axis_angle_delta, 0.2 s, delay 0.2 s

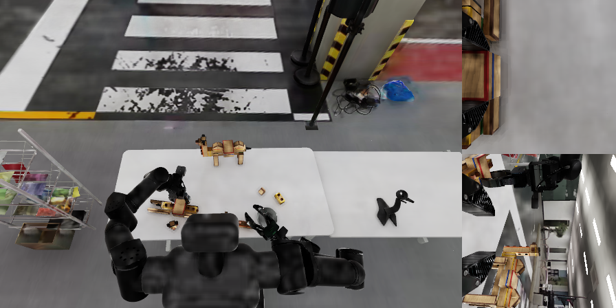R 314 -171 247, 77 64 -1, 64 -77 1, 47. L 443 206 76, 2 0 -100, -19 -98 -1, 63. Camera -94 -38 1429, 53 -4 -85, -4 -100 2

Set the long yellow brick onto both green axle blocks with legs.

right position: 0.0 0.0 0.0; rotation: -0.94 -0.09 -0.32 0.1; gripper: 4.8
left position: -0.3 0.2 -0.7; rotation: 0.89 0.15 -0.44 0.2; gripper: 4.8
